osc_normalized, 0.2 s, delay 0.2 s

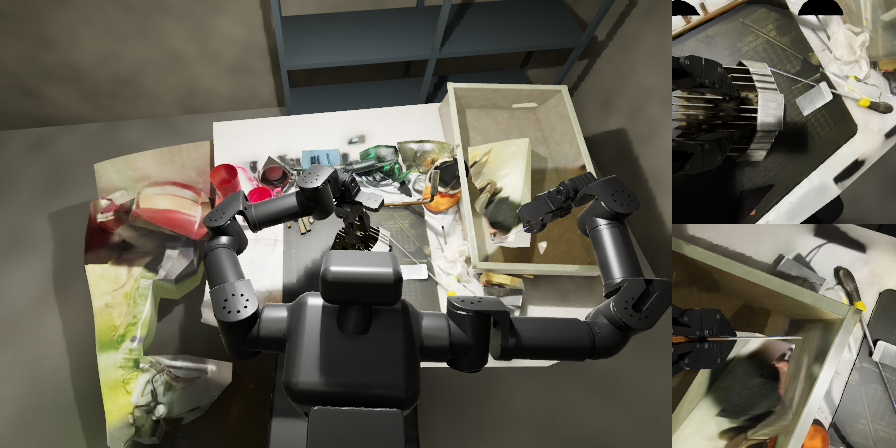R 390 -539 218, 6 -2 -100, 91 41 4, 3. L 381 -31 142, -17 -29 -94, -87 50 0, 47. Camera -190 30 1275, 47 2 -88, 4 -100 0

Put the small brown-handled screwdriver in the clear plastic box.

[-0.004, -0.272, -0.180, -0.082, -0.026, -0.143, 1.00, -0.002, 0.006, -0.094, 0.061, -0.035, 0.000, 0.11]
